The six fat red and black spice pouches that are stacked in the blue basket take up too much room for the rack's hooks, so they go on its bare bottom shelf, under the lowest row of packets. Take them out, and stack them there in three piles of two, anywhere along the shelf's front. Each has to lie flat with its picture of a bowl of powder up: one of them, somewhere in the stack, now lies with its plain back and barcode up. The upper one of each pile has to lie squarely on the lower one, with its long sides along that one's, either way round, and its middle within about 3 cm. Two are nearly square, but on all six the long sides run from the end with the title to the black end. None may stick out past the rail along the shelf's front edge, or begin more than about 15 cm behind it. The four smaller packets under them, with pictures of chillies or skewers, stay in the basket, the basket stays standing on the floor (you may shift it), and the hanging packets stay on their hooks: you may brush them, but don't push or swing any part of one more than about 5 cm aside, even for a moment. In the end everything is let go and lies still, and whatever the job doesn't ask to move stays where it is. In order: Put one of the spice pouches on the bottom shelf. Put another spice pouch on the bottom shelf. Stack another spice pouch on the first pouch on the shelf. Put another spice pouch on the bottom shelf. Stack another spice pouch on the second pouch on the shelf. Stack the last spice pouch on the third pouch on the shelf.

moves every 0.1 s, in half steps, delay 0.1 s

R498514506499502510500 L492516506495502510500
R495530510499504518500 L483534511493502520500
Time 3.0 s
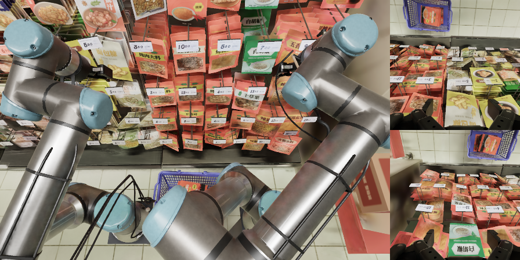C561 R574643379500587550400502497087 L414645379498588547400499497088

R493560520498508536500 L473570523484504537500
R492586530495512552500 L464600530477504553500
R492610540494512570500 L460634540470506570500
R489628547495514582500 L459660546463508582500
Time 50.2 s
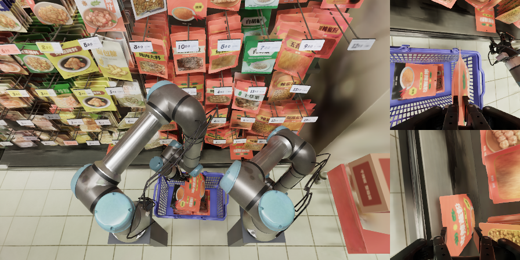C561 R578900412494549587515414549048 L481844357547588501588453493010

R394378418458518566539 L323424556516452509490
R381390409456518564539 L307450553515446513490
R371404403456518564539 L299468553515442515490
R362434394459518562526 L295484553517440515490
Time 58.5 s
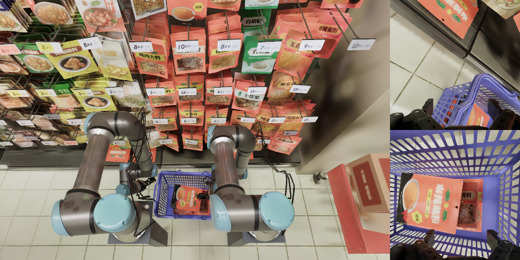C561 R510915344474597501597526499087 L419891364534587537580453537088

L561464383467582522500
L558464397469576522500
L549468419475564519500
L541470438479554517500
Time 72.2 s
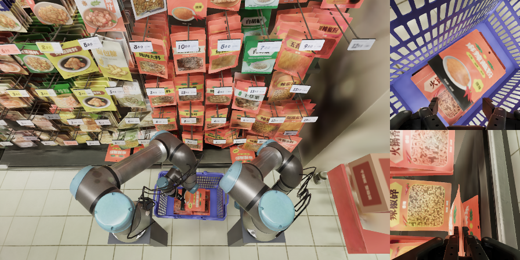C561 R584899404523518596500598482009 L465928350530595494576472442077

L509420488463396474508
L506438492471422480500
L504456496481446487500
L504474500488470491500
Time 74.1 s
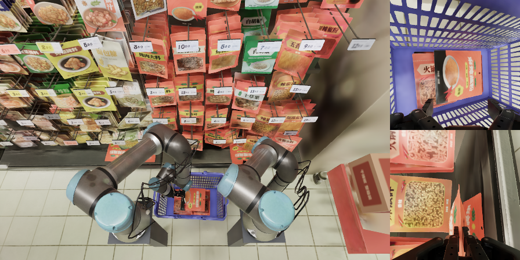C561 R583900411523518596500598482009 L466917349545589496589455491088

R499508584492500500491
R498508572486500499491
R499510554478500499491
R500510540470498498491
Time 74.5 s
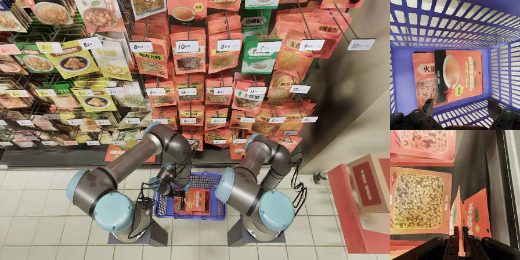C561 R583901421523520595500598479009 L466917348545589496589455491088

R501512526464498498491
R499512518460498500491
R499514510468500500491
R498514506478500501490
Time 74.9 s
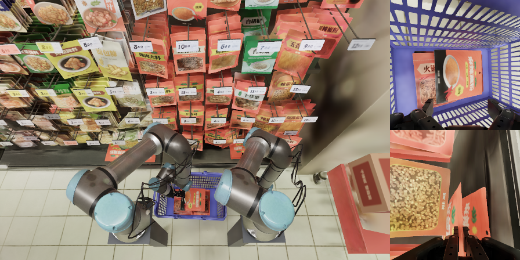C561 R583903425523533592501594466010 L466917348545589496589455491088

R498512502486500499490
R498508500492500500490
R498504500
R500502502
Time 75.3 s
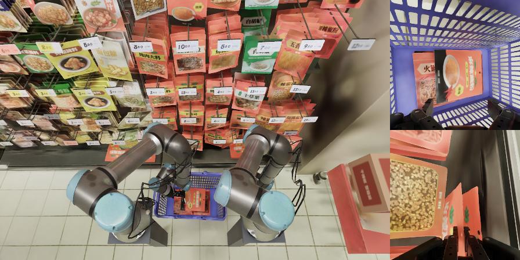C561 R583904425523539589500591459012 L466917348545589496589455491088

hold
hold
hold
R500498502500498500536
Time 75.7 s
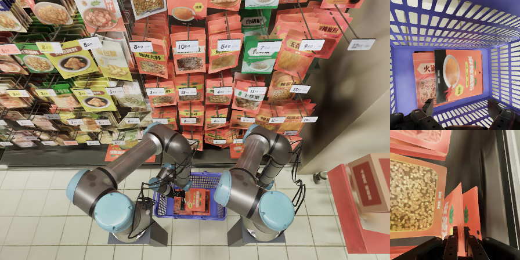C561 R583904425523540589500591459012 L466917348545589496589455491088

R500498504500498500536
R500494504500498500536
R500492504500500500536
R502490500500500500528
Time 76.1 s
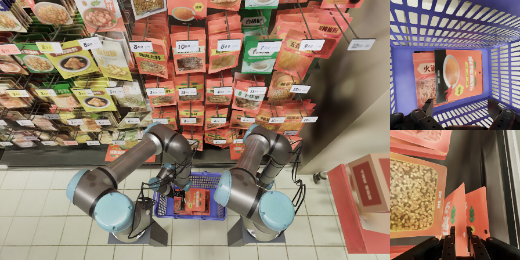C561 R583904426523540589501591459028 L466917348545589496589455491088

R500490496500500500513
R501488478
R502488462
R501480438
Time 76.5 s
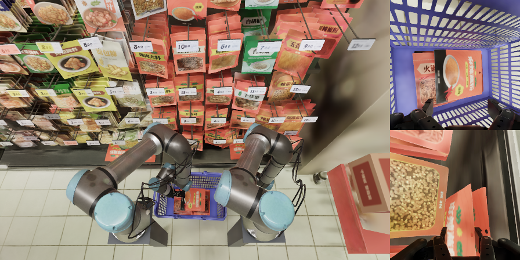C561 R583903425523540589500591459048 L466917348545589496589455491088

R503472418
R471464416494490498500
R440460421488480493500
R400446422480464491500
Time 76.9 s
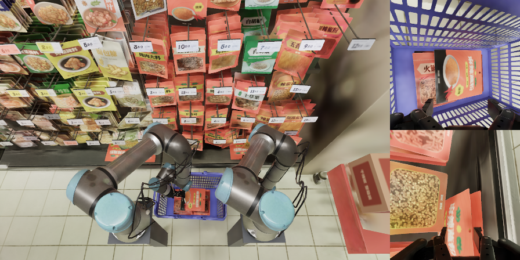C561 R582900416522541589501591458048 L466917348545589496589455491088

R372432421477454489500
R352422416475446487500
R343416411475442487500
R335422403477440489460
